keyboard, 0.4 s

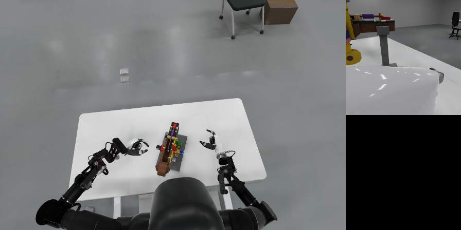R 160 1076 468, -85 11 51, 51 -1 86, 76, tips -63 118 188, -70 206 192, -55 135 143, -77 133 138, -98 136 136. L -153 974 359, 95 28 -17, 14 12 98, 16, tips 24 138 190, 30 174 201, 30 137 150, 52 135 148, 72 138 148. Camera 1229, -2 87 50, 100 2 0

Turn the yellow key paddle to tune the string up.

R> z4 L> a43 r39 w22 i15 e2 j21 z31 thumb 3 -7 4 index 3 12 2
